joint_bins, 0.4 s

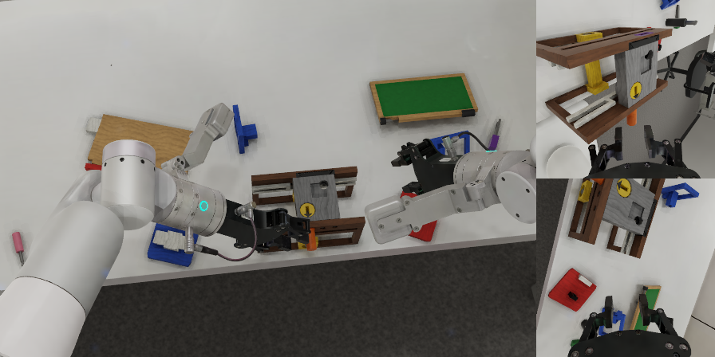R joints 76 43 -93 -83 2 11 42, 559 -141 145, 42 33 -85, 79 32 52, 31. L joints -70 23 91 -46 -136 64 4, 499 23 115, -9 -71 -70, -1 -70 71, 25. Camera 193 89 1060, 38 -5 -92, -12 -99 0

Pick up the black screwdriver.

107 146 146 129 164 133 106 109 128 128 128 128 128 128 128 94
